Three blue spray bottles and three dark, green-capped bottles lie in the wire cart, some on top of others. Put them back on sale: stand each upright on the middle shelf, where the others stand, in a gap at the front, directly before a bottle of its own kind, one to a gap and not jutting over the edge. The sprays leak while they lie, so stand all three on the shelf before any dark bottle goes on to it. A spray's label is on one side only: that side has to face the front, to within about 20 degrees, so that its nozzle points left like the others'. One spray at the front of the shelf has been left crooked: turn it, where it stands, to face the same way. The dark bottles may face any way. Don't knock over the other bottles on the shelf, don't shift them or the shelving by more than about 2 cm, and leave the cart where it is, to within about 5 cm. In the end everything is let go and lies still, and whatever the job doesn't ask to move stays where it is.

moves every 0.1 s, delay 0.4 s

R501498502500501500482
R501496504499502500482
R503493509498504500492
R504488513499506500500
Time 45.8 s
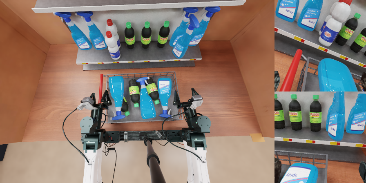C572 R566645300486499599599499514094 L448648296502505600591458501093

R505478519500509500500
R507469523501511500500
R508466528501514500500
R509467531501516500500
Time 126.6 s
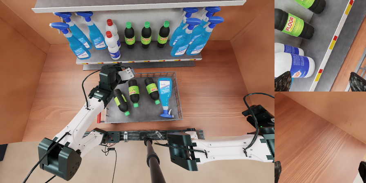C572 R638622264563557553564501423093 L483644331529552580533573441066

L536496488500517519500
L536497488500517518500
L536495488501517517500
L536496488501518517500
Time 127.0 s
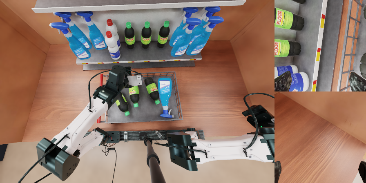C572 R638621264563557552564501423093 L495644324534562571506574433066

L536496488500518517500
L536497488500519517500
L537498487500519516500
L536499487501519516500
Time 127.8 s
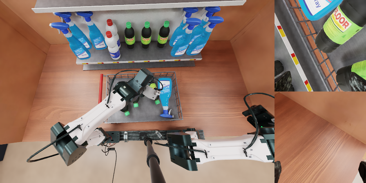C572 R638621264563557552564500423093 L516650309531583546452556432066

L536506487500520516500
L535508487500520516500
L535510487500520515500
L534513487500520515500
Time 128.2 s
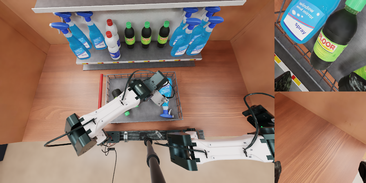C572 R638621264563557552564500423093 L526653302524591534430541442066

L534515486500520515500
L531516488501519515500
L527516490501517513500
L522514493502515510500
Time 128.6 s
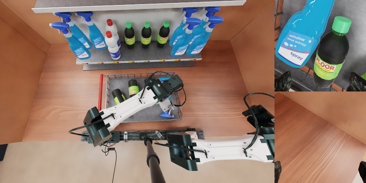C572 R638621264563557552564500423093 L537659294511596524411520458066

L516508498502510506500
L513507500502509505500
L512508501502507504500
L512510500502507504500
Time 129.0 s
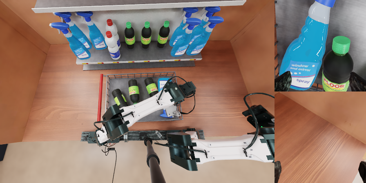C572 R638621264563557552564500423093 L543665289501598520404506473066

L510511499502507505500
L510510499502507504500
L510509500502506504500
L510509500502506504500
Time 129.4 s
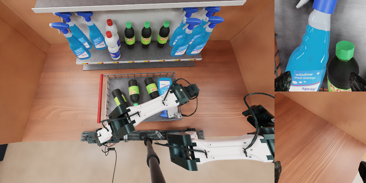C572 R638621264563557552564500423093 L545667289498598520403503477066

L510508501502505503500
L509506501502504502500
L508503501502504501500
L507501502502503501500
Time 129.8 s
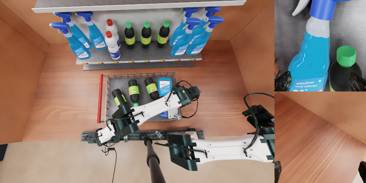C572 R638621264563557552564500423093 L546670288495598520402498482066

L507501502502503501500
L507502502502503501500
L507503502502503501500
L505503501
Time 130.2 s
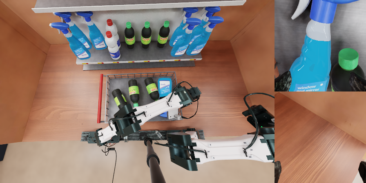C572 R638621264563557552564500423093 L546670288494598520402497483066

L503501501
hold
hold
hold
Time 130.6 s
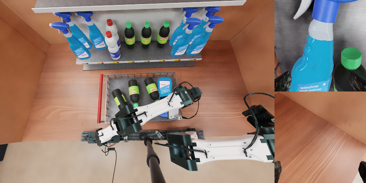C572 R638621264563557552564500423093 L548671288494598521401497485066

hold
hold
L502508504
L504516508
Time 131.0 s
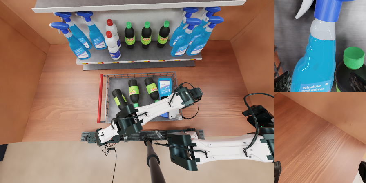C572 R638621264563557552564500423093 L548671288494597522401497486066

L502514507
L501509506
L499503504
L499501504
L499502505
L499502505
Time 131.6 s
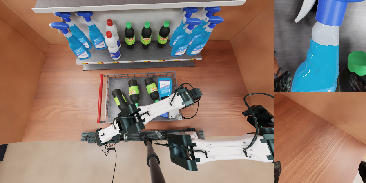C572 R638621264563557552564500423093 L549674289493597521401495487066

L498507504
L497513504
L495519504
L494521502
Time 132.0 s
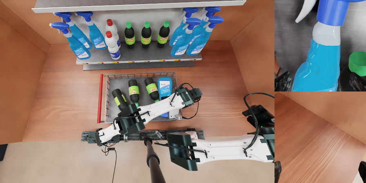C572 R638621264563557552564500423093 L550674289494597522401496487066

L494521502
L493523502499500503500
L493521501499500503500
L492520501498500503500
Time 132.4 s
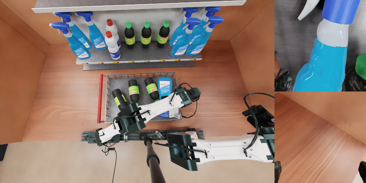C572 R638621264563557552564501423093 L550678291496597523401499486066

L493518501498500503500
L494517500
L494516501499499502507
L494516501499499502507
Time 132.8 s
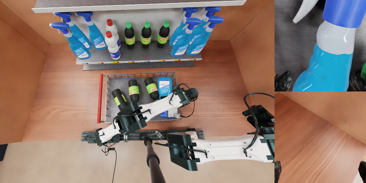C572 R638621264563557552564501423093 L550681292495597523401498486066

L493516500498499503500
L493514500498499503500
L494514500498499503500
L494513500498499502500
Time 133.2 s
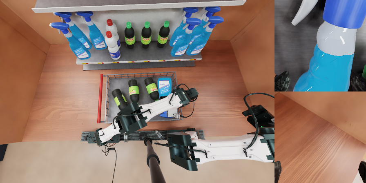C572 R638621264563557552564501423093 L550681292496597524401499487073

L495510499498500502511
L497502497499500501511
L500497497499500500505
L500497498
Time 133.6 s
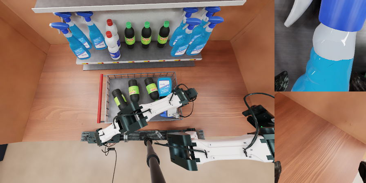C572 R638621264563557552564501423093 L549685293493597523401497486076

L501497499
L501497499
L501497499500500499509
L501497500500500499509
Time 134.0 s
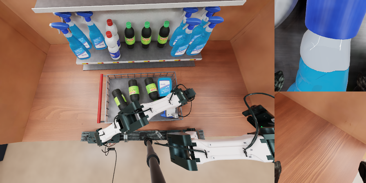C572 R638621264563557552564501423093 L548685292493597522401496486083

L501497500500500499505
L501497500
L501497500
L500497501
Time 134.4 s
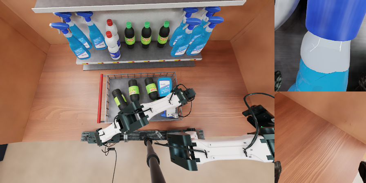C572 R638621264563557552564501423093 L549686292493597522401496486092

L500498504
L501499507
L501500513
L501501518
L502502522
L503506519
L501507515
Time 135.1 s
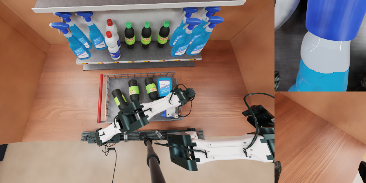C572 R638621264563557552564501423093 L548686293494598521401497486092

L500507513
L500506513
L500506514
L499506512
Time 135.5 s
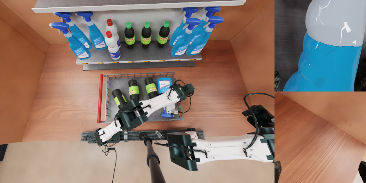C572 R638621264563557552564501423093 L549685298495598521401499485092

L499507512
L498507513
L498507513
L499507511
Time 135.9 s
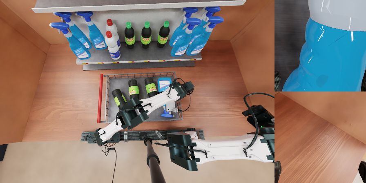C572 R638621264563557552564501423093 L549686300496598521401499486092

L499507508
L499506506
L499506505
L499506505
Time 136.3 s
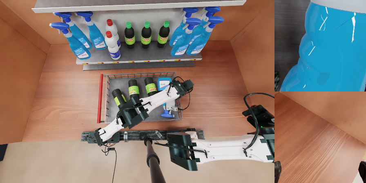C572 R638621264563557552564501423093 L549686302496598521401499486092

L500505505
L500505504
L500504502
L500504501
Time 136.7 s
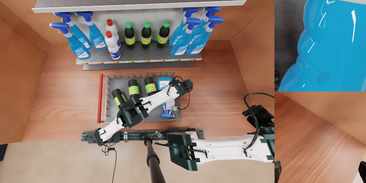C572 R638621264563557552564501423093 L549686303495598520401498486092

L501503500
L501502500
L501502500
L501502499
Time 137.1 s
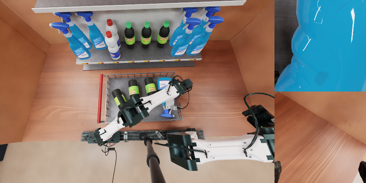C572 R638621264563557552564501423093 L548687304494598521401497486092

L501502500
L500502500
L500502500
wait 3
L500502500500500500460
L500502500500500500460
L498501498499500501460
L498501498499500501460
L498501498500500501460
L498491498
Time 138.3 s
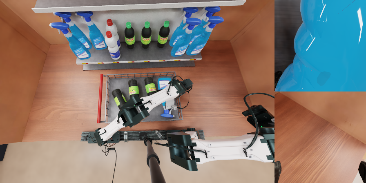C572 R638621264563557552564501423093 L549687304495597522401498486085

L498481499
L499466500
L500451501
L506441504503500496490
L511434508505500492490
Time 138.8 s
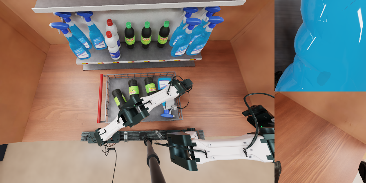C572 R638621264563557552564501423093 L548687304492598520401495486084

L513442509506500490490
L511455507506500490490
L507467505505501492490
L505471503504501493490
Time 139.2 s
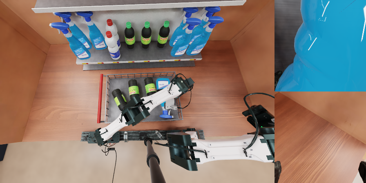C572 R638621264563557552564501423093 L546681303485598516402488486084

L504470503504501494490
L503470503504501494490
L504471503504501494490
L504472503504501494490
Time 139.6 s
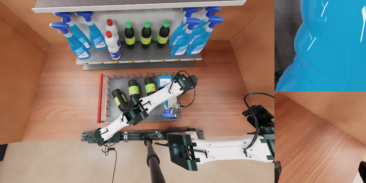C572 R638621264563557552564501423093 L548677304488598517402491485084

L504473503504501494490
L502476502504500495490
L502480502503500496490
L501489501
hold
L499505499
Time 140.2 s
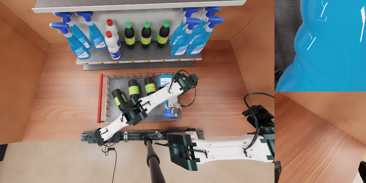C572 R638621264563557552564501423093 L549673304491598519401494485084

L498505499
L498505499
L498505499
L498505499
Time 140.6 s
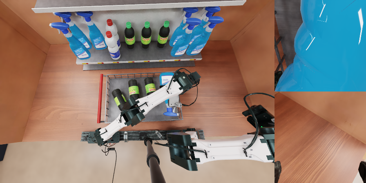C572 R638621264563557552564501423093 L549669305495597522401498485084

L498505499
L499505499
L499505499
L499505499
L499501500499499500490
L499498500499498498490
L498488502499494493490
L497478504500491488490
L496463509501487480490
L491452513502484476490
L485452516501482475490
L482458516500481476490
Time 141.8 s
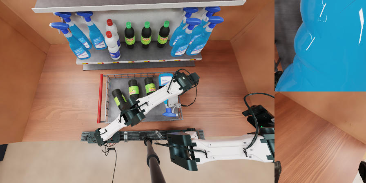C572 R638621264563557552564501423093 L548670304494598520401498483084

L481469514497481477490
L481476513496481478490
L480480513495481478490
L479480514496481477490
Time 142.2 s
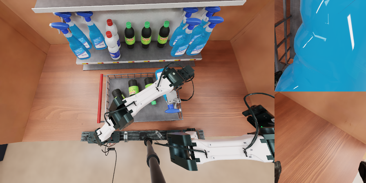C572 R638621264563557552564501423093 L543657310513596526408522467084

L478480515496481476490
L477480515496481476490
L476481515495481476490
L477483515495482476490
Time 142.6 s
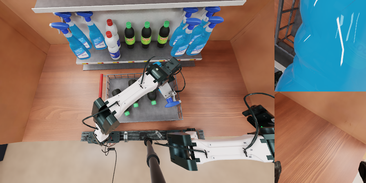C572 R638621264563557552564501423093 L533652316526592531425539447084

L477485515495482476490
L477486515496482476490
L477486514496482476490
L477485514496483475490
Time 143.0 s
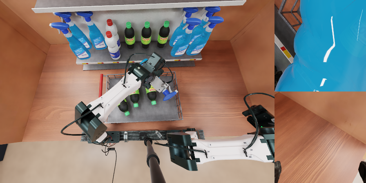C572 R638621264563557552564501423093 L522649322534587536444549433084

L477484514497483475490
L477484515497484474490
L478483514498484474490
L478483513498485474490
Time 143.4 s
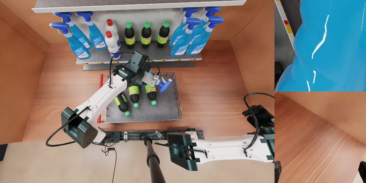C572 R638621264563557552564501423093 L509649328541580545475557422084

L478482512499485474490
L478480512500485474490
L477479512500486474490
L477478511501486474490
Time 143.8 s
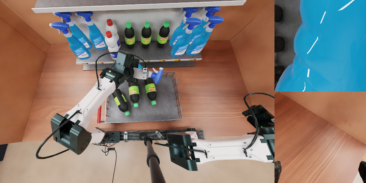C572 R638621264563557552564501423093 L498647334544571554504559419084

L477477511502486473490
L477477510502487473490
L477476509503487474490
L477476509503487474490
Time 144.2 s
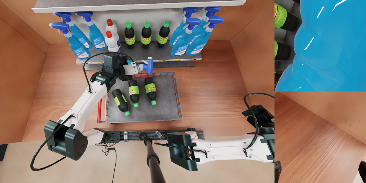C572 R638621264563557552564501423093 L487645338545563564530557423084

L477475509503487474490
L476475509504487474490
L474476509505487474490
L474477509505487475490
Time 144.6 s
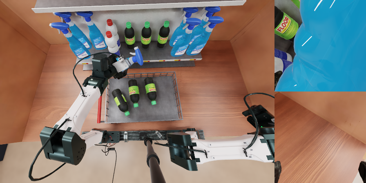C572 R638621264563557552564501423093 L475642341541550576560548436084

L473478509504487475490
L472478510504487475490
L470478511505486476490
L469479511506485476490
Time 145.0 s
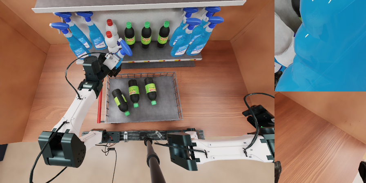C572 R638621264563557552564501423093 L465639344534540585578537450084

L468483513506485476490
L466487514505485476490
L466492516504486478490
L470499518502488480490
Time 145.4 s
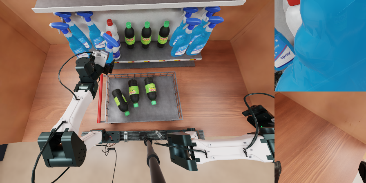C572 R638621264563557552564501423093 L453635347524530592594518470084

L475504518501490483490
L485501515502494488490
L489495516504496491490
L491492517505498493490
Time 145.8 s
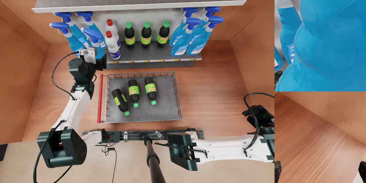C572 R638621264563557552564501423093 L443632350513523596599503486084

L491493518505498494490
L492491519505498495490
L492486519506499495490
L492483519507499496490
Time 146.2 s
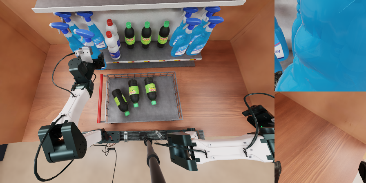C572 R638621264563557552564501423093 L438636352507525597600492495084

L492479520508499496490
L494477520508500497490
L495475518508501498490
L497475516508501499490
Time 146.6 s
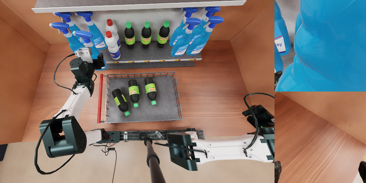C572 R638621264563557552564501423093 L436640354504527596599488499084

L498476515508502499490
L498477514508502499490
L499478514508502499490
L498478514508502499490
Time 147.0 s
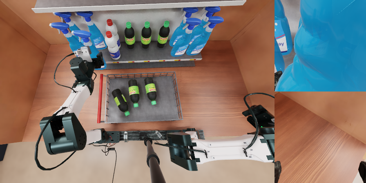C572 R638621264563557552564501423093 L435640355503527596599487501084

L499481511506502499490
L501487506504502500490
L503493503502502500490
L503499501
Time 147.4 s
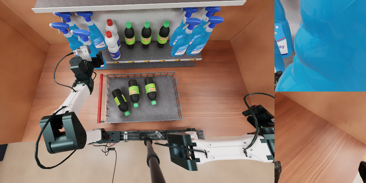C572 R638621264563557552564501423093 L434638357502524597599486501084

L502501501
hold
hold
hold
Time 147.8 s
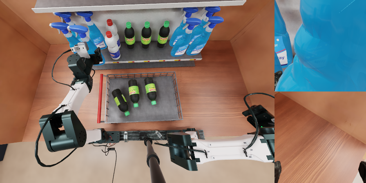C572 R638621264563557552564501423093 L434635359504520598599486499084

hold
hold
hold
hold
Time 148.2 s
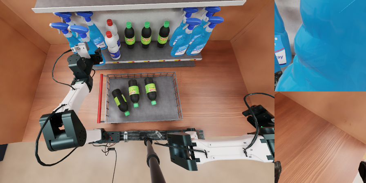C572 R638621264563557552564501423093 L434635359504520598599486499084

L499500507501500500490
L499500514502499500490
L498502524502498500490
L497504526502498500490
L498504522
L500504518501498500490
L501501516
L502500515502498500490
